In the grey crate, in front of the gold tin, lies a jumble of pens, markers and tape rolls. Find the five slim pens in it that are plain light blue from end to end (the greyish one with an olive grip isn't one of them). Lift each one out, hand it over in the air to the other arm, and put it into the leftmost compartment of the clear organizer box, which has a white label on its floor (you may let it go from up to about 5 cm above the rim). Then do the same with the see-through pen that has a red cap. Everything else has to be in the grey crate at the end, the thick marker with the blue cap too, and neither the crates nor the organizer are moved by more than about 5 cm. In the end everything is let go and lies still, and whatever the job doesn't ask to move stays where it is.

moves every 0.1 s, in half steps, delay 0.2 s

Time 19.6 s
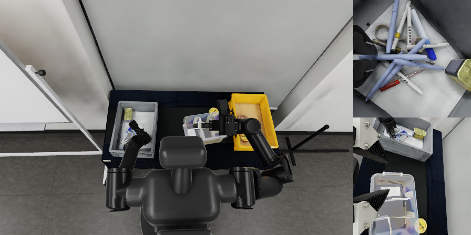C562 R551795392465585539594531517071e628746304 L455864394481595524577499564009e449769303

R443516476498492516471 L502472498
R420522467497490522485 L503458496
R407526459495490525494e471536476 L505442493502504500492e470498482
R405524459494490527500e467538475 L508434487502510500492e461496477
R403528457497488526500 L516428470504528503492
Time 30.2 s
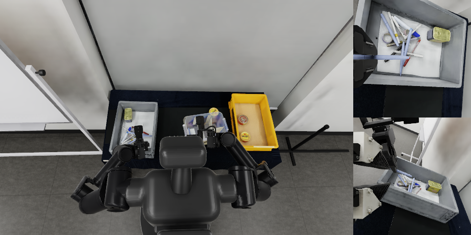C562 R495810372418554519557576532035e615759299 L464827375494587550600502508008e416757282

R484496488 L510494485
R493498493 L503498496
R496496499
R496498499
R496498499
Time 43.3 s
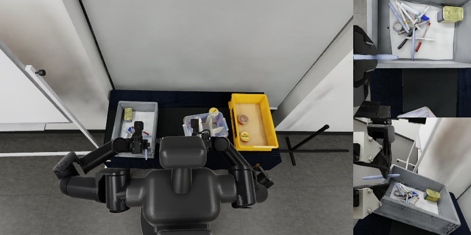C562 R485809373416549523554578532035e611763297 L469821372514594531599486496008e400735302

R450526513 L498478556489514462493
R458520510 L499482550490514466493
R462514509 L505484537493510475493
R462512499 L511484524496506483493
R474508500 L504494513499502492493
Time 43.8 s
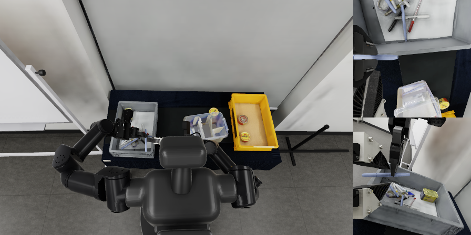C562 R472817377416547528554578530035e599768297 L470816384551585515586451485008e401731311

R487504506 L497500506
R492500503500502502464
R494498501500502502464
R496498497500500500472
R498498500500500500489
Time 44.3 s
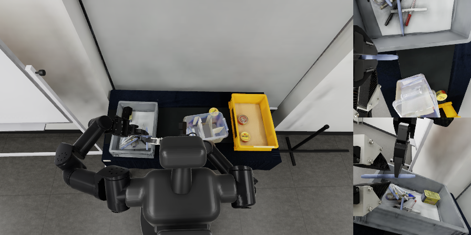C562 R469819378416547528554579530020e596769299 L470815386554583515584448484008e403731313

R498498500500500500492
R498498498500498500492
R498498498500498500492
hold
L502498500500502500514
L502498500500502500512
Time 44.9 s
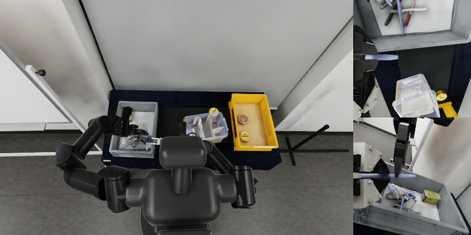C562 R469819378416547528554579530009e596769299 L470815386554583515584448484008e402731313

L494488499500500500509
L484478498
R519500509500502498492 L473478504497486506500
R536500515499502494492 L468484510493472507500
R578502533498502484492 L478512513487462506500
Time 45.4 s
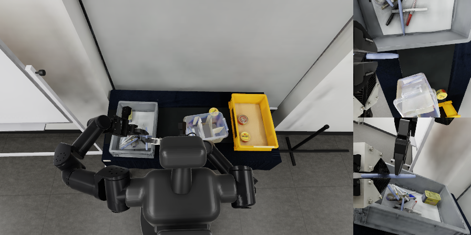C562 R469819377416547527554579530009e597768299 L469813386553583515584448486018e402731312

R609500545499502478492 L487536518485456510500
R629496562501502476492 L496544518483456510500
R633498560501502476492 L498544516483456508500
R635498561500504474492 L496544518483454508500
R637502559498504473492 L498544516483454508500e529546496
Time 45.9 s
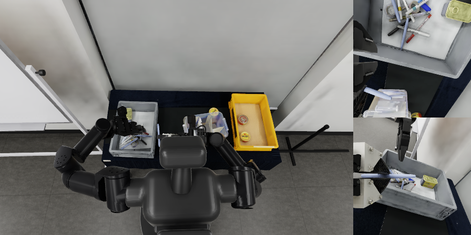C562 R494819386426562526567569528009e607762305 L464819392537590522585457529018e403735310

R633500558499502476492 L500540518485456508500e536548499
R638502557500502474492 L499540520485454506500
R637510547500504474492e527464528 L495540522485454508500
R634516538500504474492e526468520 L493542519483454508500
R612524521497502477492 L495542520483454508500
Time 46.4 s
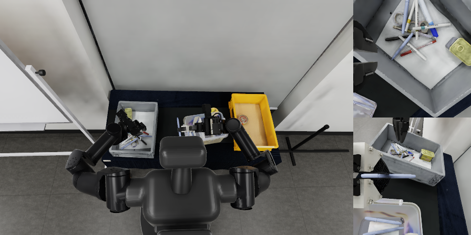C562 R524820397440576525580554527009e617753313 L463829396522595521569469565018e411745311

R595522515499502480492 L491544519485452510500
R562518506500502486492 L493542519485454510500
R542514502499502492492 L494542517485454508500
R520508501 L490544515485454510500
R512506502 L488546511485456510500
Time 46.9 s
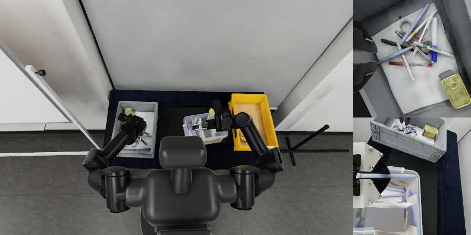C562 R546824400453585525588541525009e622747316 L462840401507599513536486592018e426753317

R504502501e510488503 L491538509487464508500
R504502501e512486504 L491530507489470507500
R504502501 L491520507493478505500
L493512505496488503500
L493504505498494502500
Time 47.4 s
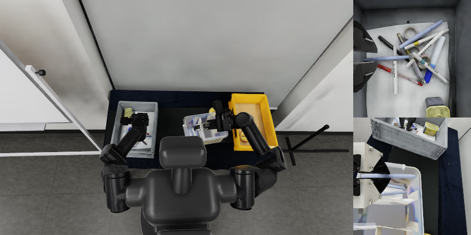C562 R549825400455586524588540524009e623745316 L461851403498600501502499600018e442756325

L497498506
L497496504
L499496504
L499498504
L497498504
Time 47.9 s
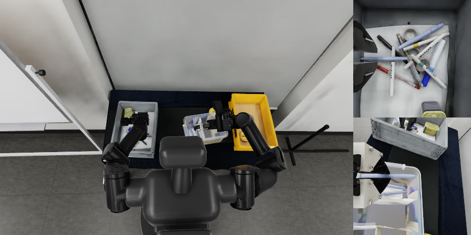C562 R549825401455586525588540524009e623745316 L460852403497600500500500600018e445756327

hold
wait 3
R500510500 L500520500501500504500
R500518500 L500538500503500506500
R502522498 L503542494501502506500
R499516496 L499526496
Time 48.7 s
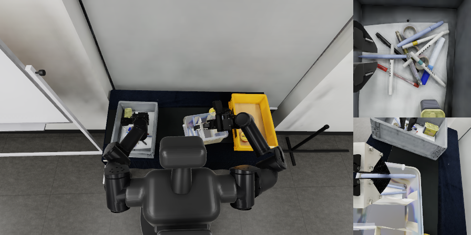C562 R549827401455586525588540524009e623745316 L460855404495600502499498600018e446756328

R499516496 L496520497
R498518498 L498520500
R498520498 L498520498
R498518498 L500516498
R500512498 L498510500
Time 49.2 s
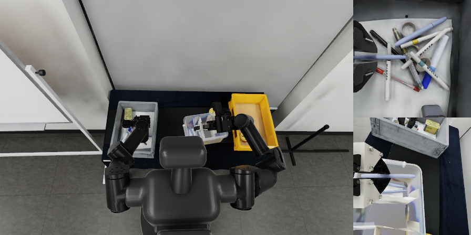C562 R549830401455586525588540524009e623746315 L460861404494600502500498600018e451756329

R501508496 L500512498
R498504498 L500514500
R500504498 L500514498
R500504498500500500518 L500508498500500502481
R500504498500500500518 L500504498500500502481
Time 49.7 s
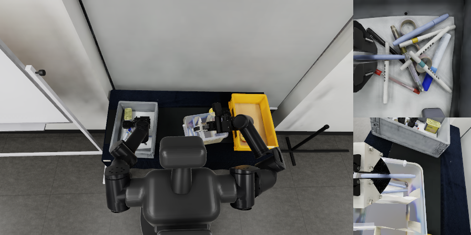C562 R549831401455586525588540524009e622747315 L459864404494600502500498600018e454755331

R498502498500500500515 L500502500500500500488
R498500500500500500508 L500500500500500500493e492496503
L500500500500500500493
L500500500502502502493
hold
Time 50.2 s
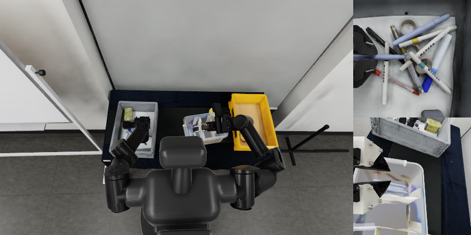C562 R549832400455586525588540524024e622747315 L459864404493600502499498600008e454754332

L501502496
hold
hold
hold
R500490500 L498494500
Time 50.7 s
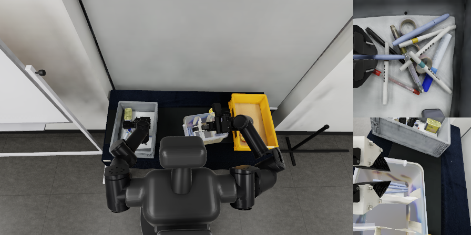C562 R549832401455586525588540524025e622747315 L459865404493600502500498600008e453754332

R498480500 L496486499
R496460501 L492470499
R495442505 L488456498
R484436502502498502511 L484436502
R475438495501498506511 L483422504
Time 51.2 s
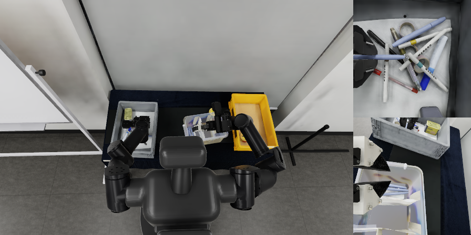C562 R547825400455586524588540524025e623746315 L458859403493600502500498600008e447754329

R460456481501498510509 L484416498502510500493
R451472473502498512505 L489416490504518503493
R444488464500496514500 L497436477505532505493
R443492462500496516500 L511454465507546507493
R442492464500496516500 L516474456507552509493
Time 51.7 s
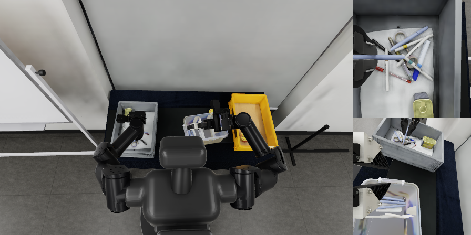C562 R538815396448582524585547526035e623746314 L454840402491600504509497600008e432753324

R441494462500496516500 L520482454507552509493
R440494464500498516500 L520486456505552511493
R440494464500498516500 L518486456505552511493e452470481
R440494464500496516500 L518486458507550509493e452466483
R440494464500496516500 L516484460507550509493
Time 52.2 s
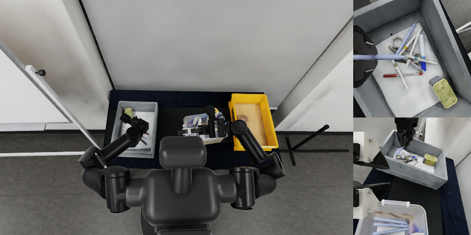C562 R521813386434572522575559529036e622751307 L458834390487598516556494582008e417748315

R440494464500496514500 L518484460507552509493
R440492464500496516500 L518482460507552509493
R439492461500496516500 L518482460507550509493
R441496462498496516500 L518484460507550509493
R439494459500496516500 L516484460507550511493
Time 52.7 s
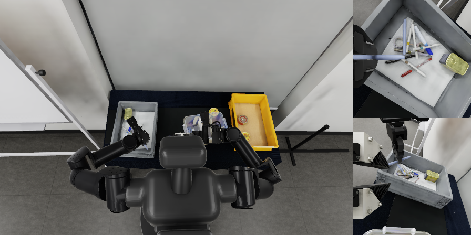C562 R506811378424562521565569531036e618756302 L462830380489595528588496548008e407740310

R442494464500498514500 L515484462507548509493
R450496465498496512500 L514486468505540507493
R459496472498496512500 L510488473503534506493
R474498484499498508500 L508492485503522504493
R484502488 L503494492504512503493
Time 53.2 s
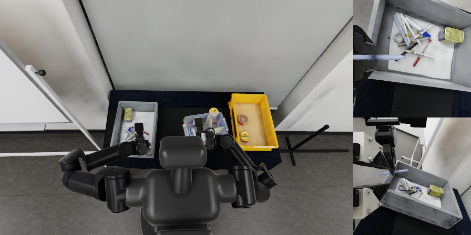C562 R494809370417553518556576533036e615760297 L465827372494593535599501512008e402735307

R493502495 L503496494502506500493
R498502498
hold
hold
hold
